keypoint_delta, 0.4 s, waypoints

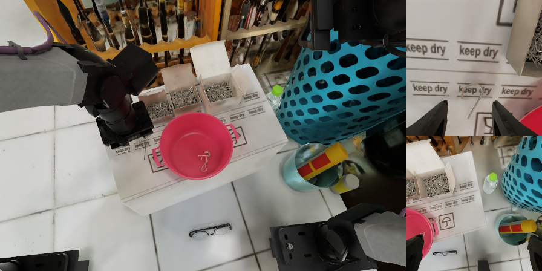R 211 229 277, -4 87 49, 100 -1 10, 90. L -131 498 229, 5 100 6, 90 -7 42, 38. Camera 539, 6 90 43, 100 -6 0

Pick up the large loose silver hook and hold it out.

R500500500 L500511529528494445521493437
